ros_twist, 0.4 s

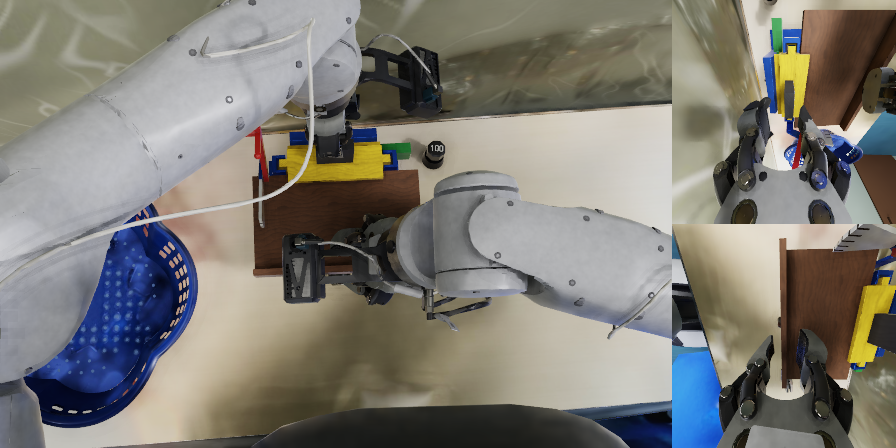R 364 11 130, 9 44 -89, 99 5 13, 32. L 509 31 179, 5 -8 -100, -100 -5 -4, 35. Camera 189 27 908, 28 0 -96, 0 -100 0

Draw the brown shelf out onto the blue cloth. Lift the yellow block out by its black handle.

right_twist: {linear: {x: 0.002, y: 0.020, z: -0.041}, angular: {x: -0.02, y: -0.01, z: -0.01}}
right_gripper: {position: 0.000}
left_twist: {linear: {x: 0.000, y: -0.001, z: -0.084}, angular: {x: 0.00, y: 0.01, z: 0.00}}
left_gripper: {position: 0.031}
